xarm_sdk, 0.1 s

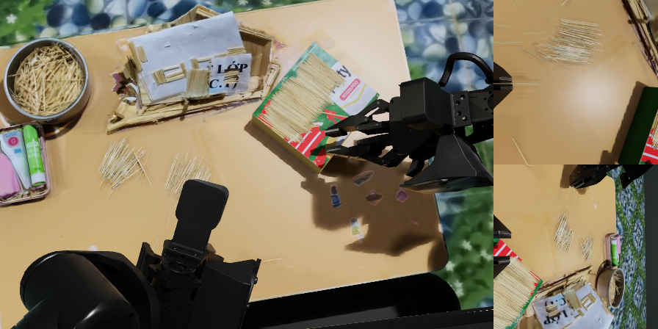R 339 -122 95, 10 84 -53, 99 -11 1, 15. L 227 76 50, 32 -17 -93, -45 -89 1, 0. Camera 154 28 1013, 19 -3 -98, -16 -99 0
right.set_servo_cartesian([339.2, -121.6, 94.5, 179.2, -57.8, 84.2])
right.set_gripper_position(125)
left.set_servo_cartesian([226.5, 75.9, 50.3, 179.6, -21.4, -26.5])
left.set_gripper_position(0)

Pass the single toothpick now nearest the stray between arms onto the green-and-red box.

right.set_servo_cartesian([319.1, -101.1, 100.8, 178.6, -57.4, 89.6])
right.set_gripper_position(135)
left.set_servo_cartesian([231.4, 61.3, 62.9, 179.9, -22.0, -32.6])
